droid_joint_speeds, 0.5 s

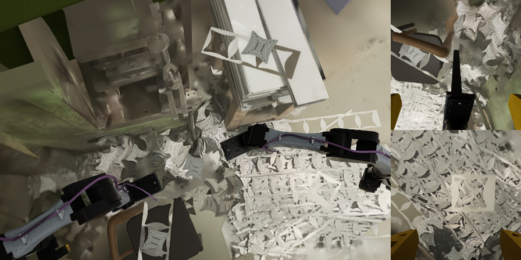R joints -128 145 110 -40 6 15, -346 -656 657, -25 -14 -96, -58 81 4, 69. L joints 97 84 75 -82 0 0, -30 489 870, 0 -1 -100, 99 12 0, 93. Camera -72 17 1759, 19 -8 -98, -41 -91 0

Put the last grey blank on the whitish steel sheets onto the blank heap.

[0.10, -0.17, -0.12, -0.09, 0.01, -0.19, 0.00, 0.00, 0.00, 0.00, 0.00, 0.00, 0.00, 0.00]
